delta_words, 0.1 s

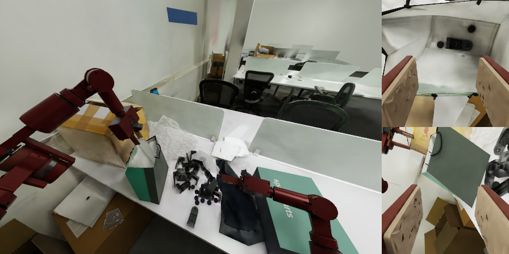R 150 463 252, -88 22 43, 36 89 29, 34. L -240 403 411, 23 97 1, 5 0 -100, 38. Base. Camera 702, 1 62 78, 100 -2 0

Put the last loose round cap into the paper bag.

R right 0 tipaway 0 close 1 L left 3 up 6 near 2 tipright 1 close 1 B500500502
